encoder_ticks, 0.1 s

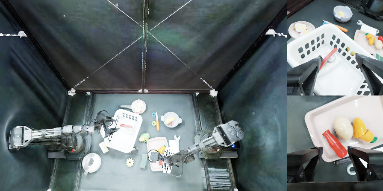R joints 21 3 30 -8 51 38, -114 -140 74, 6 12 -99, 98 -19 4, 47. L joints 16 -42 68 98 2 -114, 92 179 190, 29 -86 -43, -88 -41 24, 60. Camera -227 25 1247, 45 -2 -89, 0 -100 2
2291,2085,2384,1958,2629,2483,47,2233,1569,2818,3162,2070,753,60

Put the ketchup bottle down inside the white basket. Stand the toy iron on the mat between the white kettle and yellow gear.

2295,2069,2391,1964,2623,2452,47,2324,1610,2755,3503,1906,452,60
